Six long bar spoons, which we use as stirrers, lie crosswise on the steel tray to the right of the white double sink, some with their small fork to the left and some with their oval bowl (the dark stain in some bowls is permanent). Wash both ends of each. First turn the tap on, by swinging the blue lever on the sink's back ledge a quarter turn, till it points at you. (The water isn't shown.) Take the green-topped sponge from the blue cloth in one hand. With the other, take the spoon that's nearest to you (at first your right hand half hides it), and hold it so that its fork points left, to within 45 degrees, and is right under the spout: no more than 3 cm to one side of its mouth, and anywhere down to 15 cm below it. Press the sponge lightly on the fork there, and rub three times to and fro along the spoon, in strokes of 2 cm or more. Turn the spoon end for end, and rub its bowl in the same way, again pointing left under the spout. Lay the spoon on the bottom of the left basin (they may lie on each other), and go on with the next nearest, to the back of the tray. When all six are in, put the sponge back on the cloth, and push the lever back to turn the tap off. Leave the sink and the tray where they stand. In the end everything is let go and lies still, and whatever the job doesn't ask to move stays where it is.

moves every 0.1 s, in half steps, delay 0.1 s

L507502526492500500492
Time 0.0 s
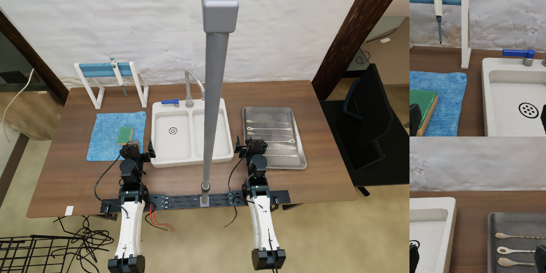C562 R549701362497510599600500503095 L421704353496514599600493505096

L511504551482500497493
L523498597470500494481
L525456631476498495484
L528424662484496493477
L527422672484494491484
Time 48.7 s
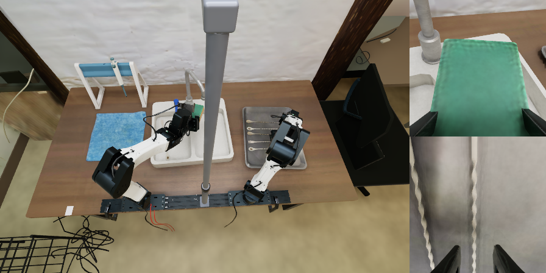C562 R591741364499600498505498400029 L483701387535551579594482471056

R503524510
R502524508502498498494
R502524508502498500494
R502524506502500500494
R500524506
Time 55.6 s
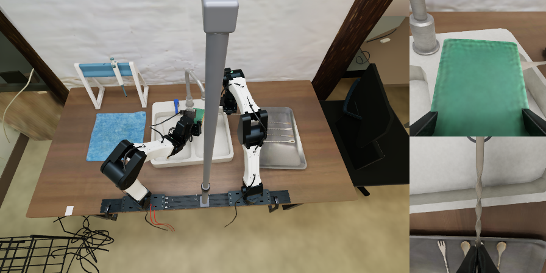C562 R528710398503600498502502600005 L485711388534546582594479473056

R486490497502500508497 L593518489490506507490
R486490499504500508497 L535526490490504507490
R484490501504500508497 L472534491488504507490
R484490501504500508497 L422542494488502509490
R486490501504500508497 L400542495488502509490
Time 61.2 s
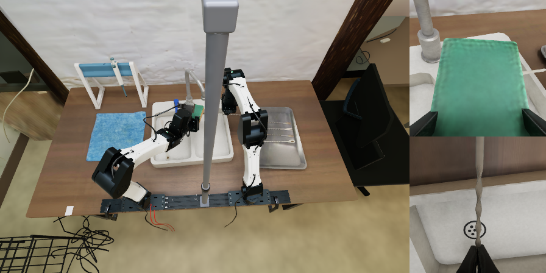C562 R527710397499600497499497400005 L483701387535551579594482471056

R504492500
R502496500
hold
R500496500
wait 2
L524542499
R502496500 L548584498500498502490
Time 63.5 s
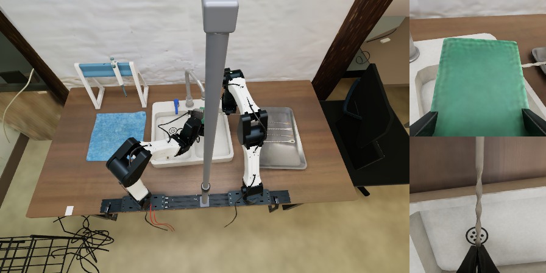C562 R528710397503600498498498400005 L492710388536544582593481469056

R496492498 L513538487483502511490
R496492498 L561532483483502511490
R496492498 L585528484486502509490
R494492498500498506497 L529534483484502507490
R494492498500498506497 L465542488484500507490
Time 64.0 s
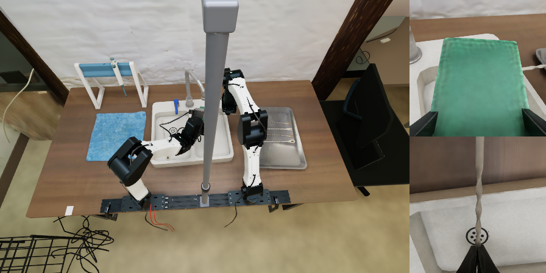C562 R528710397504600498498498400005 L496709388534544583594483471056

R492492500502498506497 L418546490484500505490
R494492500502500506497 L396550489484500507490
R496492500502500506497 L446544489484500509490
R496492500502500506497 L513536487484502509490
R496492498 L561530483486504509490
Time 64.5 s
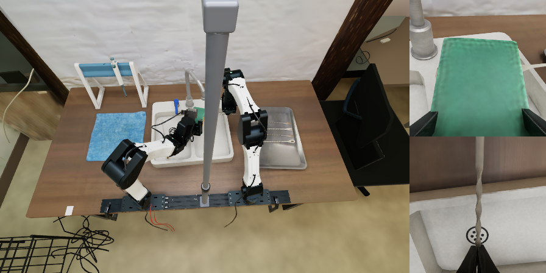C562 R528710398503600499498499400005 L486710388534545583594481472056

R496492498 L585526484486504509490
R494492498500500506497 L531532486486504507490
R494492498500500506497 L467540488484500507490
R493496478504494508497 L418512490484500507490
R494500458506490508497 L396480491484500507490
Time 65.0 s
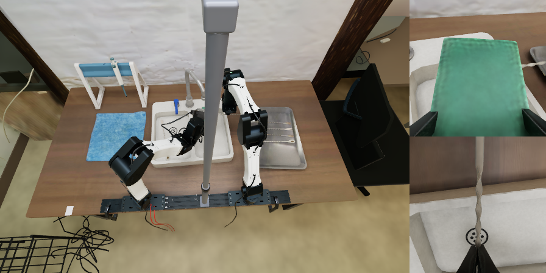C562 R528710397504600498498498400005 L495710387536545582593482469056

R497506412512478507497 L386456492486494507490
R494510386520466507497 L394438491490492503490
R470520374524446507497 L399448487492492504490
R448524387528432507497 L394460489492490504490
R401522431526412507497 L386478488492488504490
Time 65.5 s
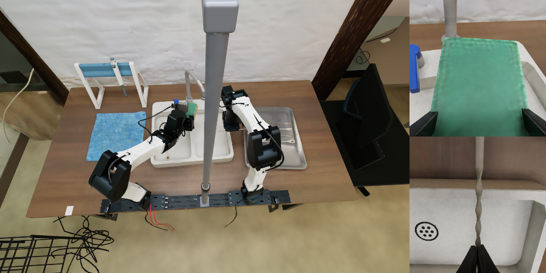C562 R527712371500600503516503401005 L474699388528548583596482478056

R370520459522400505497 L383492486492488502490
R346512496518394503497 L381506484492488502490
R341514510514394503497 L383510484492490502490
R340514528512398505497 L387508484494492500490
R336510542513400511497 L391504484496492500490
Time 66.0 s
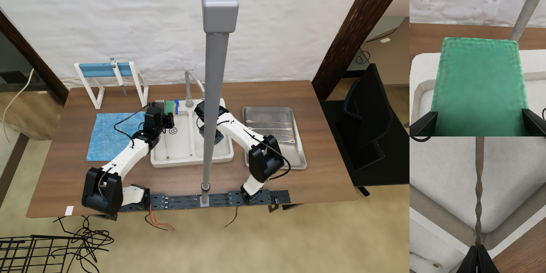C562 R500713361491599511572514432005 L448697388515550585598483493056

R337508552513404519497 L395502485498494498490
R337508558511406525497 L397502485498494498490
R339512564506408530497 L397502487498494498490
R337514564502408534497 L399500487500496498490
R335516560496408536497 L401500487500496498490
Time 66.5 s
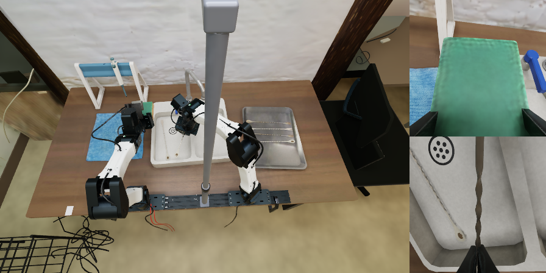C562 R469713372472596508594529483005 L422698386504551586598483506056

R337518554492406536497 L400500489500496496490
R395522525491432524497 L442502493
R454528494489456511497 L480498499500508496490
R506528470484476499497 L508488502502510498490
R503520482490486499497 L514486503504510498490
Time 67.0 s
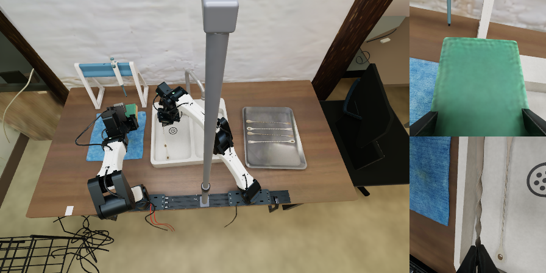C562 R445713381456589493587545521005 L405700384498552585597482513056

R496516496494492502497 L510486503502506498490
R492516502498494504497 L508486502502506498490
R492516504498496504497 L508486502502506498490
R492518506 L508486502502506498490
R492518506 L508486502502506496490
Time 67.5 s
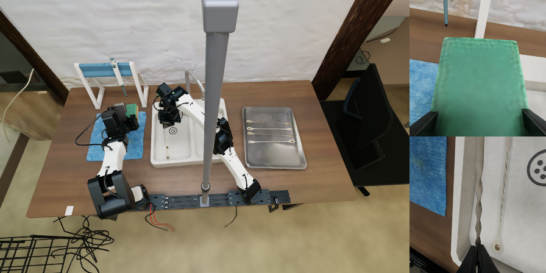C562 R446713379457590489587544522005 L406700384499552585598483512056

R492518506 L508486502502504496490
R492518506 L506486502
R492518506 L504484502
R492518506 L504484504
R494520504 L502484504
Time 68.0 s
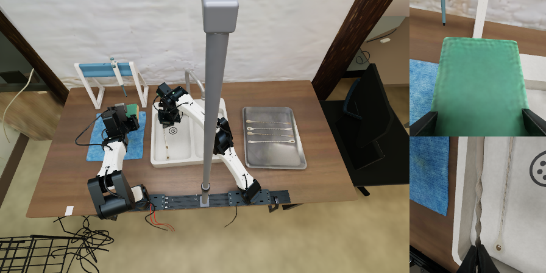C562 R445713379456589489586545523005 L406700384500553585598482511056

R496520502 L504484504
R498518502 L504484504
R498518502 L504484504
R500518502 L504486504
R498518502 L502486502
R500518502 L502484504
R500518502 L504486504
R498518502 L504484504
R498518500 L504486502
R498518500 L504486502
R500518502 L502486504
R500538502498500494497 L504486504
R500558502499500490497 L504484504
